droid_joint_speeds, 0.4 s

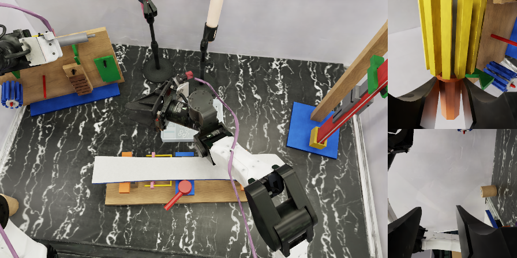R joints 34 124 84 39 -39 94, 399 137 223, 27 96 -3, -11 0 -99, 45. L joints 14 106 115 -51 7 84, 490 435 303, 74 4 -68, -64 -27 -72, 26. Camera 57 -41 893, 41 3 -91, 10 -100 1

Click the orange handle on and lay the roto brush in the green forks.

[0.00, 0.00, 0.00, 0.00, 0.00, 0.00, 0.50, 0.00, 0.01, 0.00, 0.00, 0.00, 0.00, 1.00]
